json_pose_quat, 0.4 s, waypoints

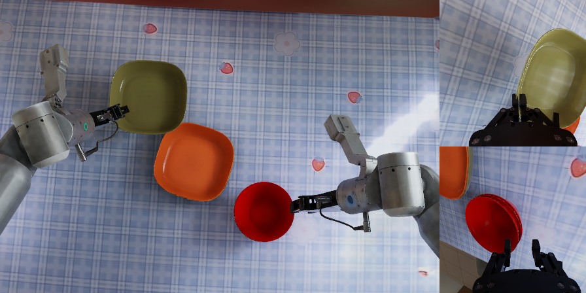R 305 -140 92, -4 41 -91, 9 -91 -42, 30. L 458 222 92, 38 -23 -90, 34 -87 36, 2. Camera 165 7 1178, 22 1 -98, 5 -100 0
{"right": {"position": [0.305, -0.140, 0.092], "rotation": [0.212, -0.976, -0.048, 0.010], "gripper": 0.030}, "left": {"position": [0.458, 0.222, 0.092], "rotation": [0.154, 0.953, 0.204, 0.165], "gripper": 0.002}}

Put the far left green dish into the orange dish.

{"right": {"rotation": [0.211, -0.976, -0.048, 0.009]}, "left": {"position": [0.378, 0.145, 0.095], "rotation": [0.162, 0.972, 0.091, 0.142], "gripper": 0.000}}
